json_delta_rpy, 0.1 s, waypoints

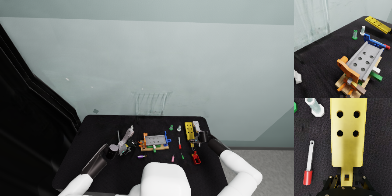R 549 -319 58, 38 4 -92, 9 -100 -1, 24. L 469 155 132, 61 -52 -59, -66 -76 -1, 6. Camera -79 65 1197, 70 2 -71, 5 -100 3

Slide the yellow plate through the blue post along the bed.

{"right": {"position": {"x": -0.1, "y": 2.0, "z": 8.0}, "rotation": {"roll": 0.1, "pitch": -7.1, "yaw": 6.4}, "grip": 0.00}, "left": {"position": {"x": 16.8, "y": -34.2, "z": -15.0}, "rotation": {"roll": -0.5, "pitch": -0.5, "yaw": -2.9}, "grip": 0.00}}
